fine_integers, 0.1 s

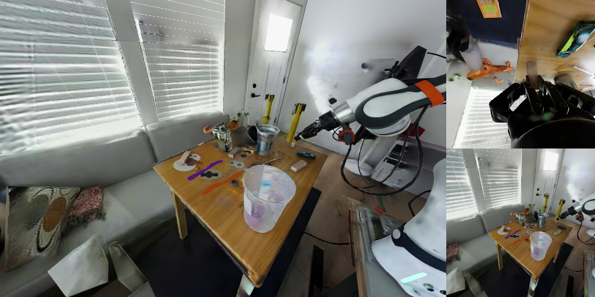R 425 -203 58, 67 1 -74, 1 100 2, 25. Camera 392 505 371, 47 -70 -54, -83 -56 1
42464,-20324,5756,236,24063,234,2476

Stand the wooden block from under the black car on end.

42559,-20625,5663,59,24088,-1,0
